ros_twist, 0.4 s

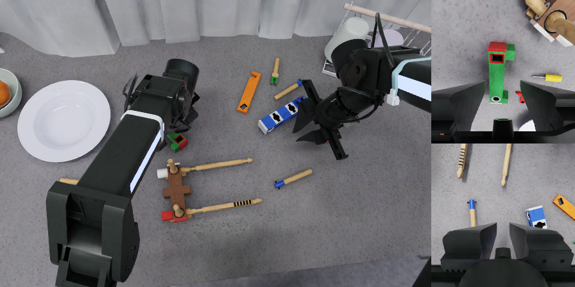R 374 -248 124, 6 40 -92, 100 3 8, 18. L 492 16 64, 25 10 -96, -48 87 -3, 49. Camera 157 6 756, 36 -11 -92, -29 -96 1

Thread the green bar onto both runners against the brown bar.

right_twist: {linear: {x: 0.000, y: 0.000, z: 0.000}, angular: {x: 0.00, y: 0.00, z: 0.00}}
right_gripper: {position: 0.018}
left_twist: {linear: {x: 0.010, y: -0.010, z: -0.012}, angular: {x: 0.10, y: -0.06, z: -0.10}}
left_gripper: {position: 0.050}
